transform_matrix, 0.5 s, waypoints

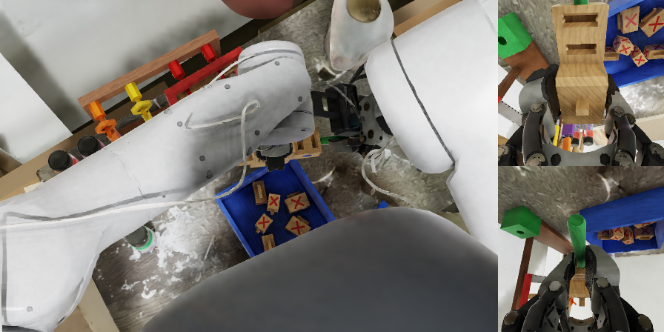R 348 -212 121, 15 45 -88, -96 27 -2, 11. L 374 -109 135, 2 -3 -100, -96 26 -2, 45. Camera 181 7 1022, 19 -8 -98, -38 -92 0
right matrix: -0.226 -0.963 0.149 0.348 -0.850 0.270 0.452 -0.212 -0.475 -0.024 -0.880 0.121; gripper: 0.011
left matrix: -0.262 -0.965 0.016 0.374 -0.965 0.262 -0.034 -0.109 0.028 -0.024 -0.999 0.135; gripper: 0.045

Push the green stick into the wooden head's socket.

right matrix: -0.222 -0.963 0.150 0.348 -0.846 0.267 0.461 -0.208 -0.484 -0.024 -0.875 0.122; gripper: 0.032
left matrix: -0.263 -0.965 0.016 0.374 -0.964 0.262 -0.037 -0.111 0.031 -0.025 -0.999 0.136; gripper: 0.000
